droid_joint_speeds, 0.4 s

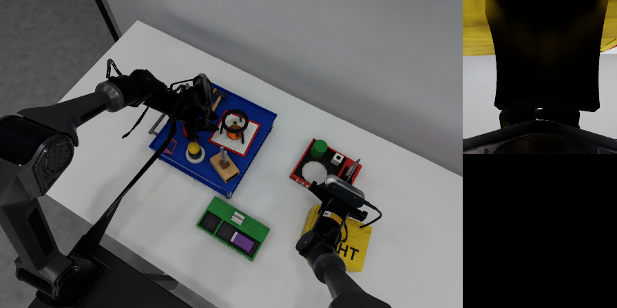R joints 25 137 -66 42 -49 -18, 521 -132 108, 94 -5 -33, 5 100 0, 4. L joints 7 120 -80 -51 47 96, 468 236 159, 38 -55 -75, 81 58 -1, 26. Camera 167 1 835, 34 20 -92, 52 -86 0

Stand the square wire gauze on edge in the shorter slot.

[0.01, 0.00, -0.05, 0.04, 0.03, -0.05, 1.00, 0.00, 0.00, 0.00, 0.00, 0.00, 0.00, 0.74]
